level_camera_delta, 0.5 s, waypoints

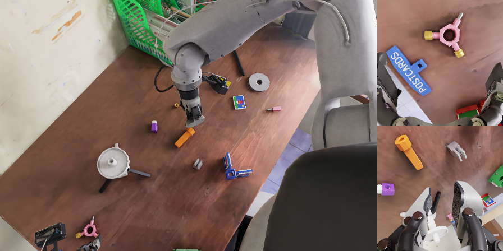R 13 727 298, 11 92 -37, 43 -38 -82, 27. L -324 823 -64, -21 88 43, 92 2 40, 115. Camera 903, 0 93 36, 100 0 0

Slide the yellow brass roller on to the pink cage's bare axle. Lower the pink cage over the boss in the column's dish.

R440592634545513510499 L500500500500500500501
